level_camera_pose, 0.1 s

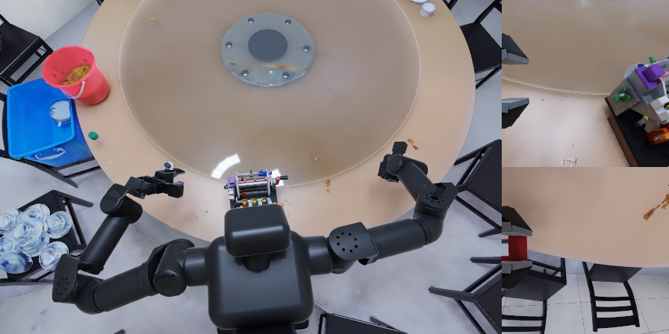R 705 1137 335, 77 64 -7, 58 -74 -34, 30. L -316 1039 317, 41 82 41, -14 50 -85, 41. Camera 1258, -2 94 33, 100 2 0
R676784334577564493558426466030 L421760329541582541486550415041

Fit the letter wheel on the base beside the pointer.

R677781339581558506558423472000 L421760329541582541486550415042
